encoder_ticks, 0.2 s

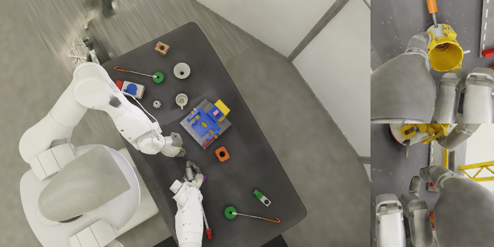R joints 96 -51 -37 109 14 -32 -21, 405 -82 71, 9 89 -45, -18 46 87, 5, tips -43 -90 189, -40 -100 188, -23 -77 97, -4 -81 91, 15 -88 82. L joints 123 -14 -55 114 -88 -1 -28, 382 20 103, 26 21 -94, 67 -75 2, 67, tips -52 61 200, -52 143 199, -21 75 100, -1 76 94, 18 83 84. Camera 385 -87 1322, 8 14 -99, 87 -50 0
3144,1468,1631,3292,2208,1680,1809,5,-43,-90,189,-40,-100,188,-23,-77,97,-4,-81,91,15,-88,82,3446,1892,1425,3345,1042,2038,1731,67,-52,61,200,-52,143,199,-21,75,100,-1,76,94,18,83,84

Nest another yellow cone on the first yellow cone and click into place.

3161,1452,1629,3302,2205,1683,1795,11,-44,-89,191,-40,-100,189,-23,-77,97,-4,-81,91,15,-88,82,3440,1894,1435,3345,1070,2048,1712,24,-52,61,200,-52,142,199,-21,75,100,-1,76,94,18,83,84
